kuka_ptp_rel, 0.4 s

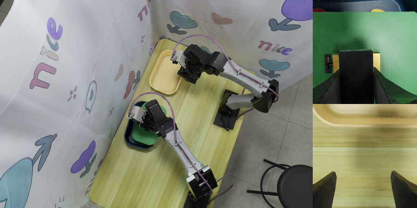R joints -11 69 69 -62 -5 -9, 252 -269 193, 47 0 -88, -1 -100 0, 59. L joints -37 100 81 -41 -19 -36, 353 10 133, 58 -2 -82, 6 -100 6, 30. Camera 234 183 1348, 9 -22 -97, -93 -38 0

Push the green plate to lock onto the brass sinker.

R: GRIP(59.5)
L: PTP_REL {A1 -0.03, A2 0.25, A3 0.01, A4 0.06, A5 -0.07, A6 -0.09}
L: GRIP(0.0)
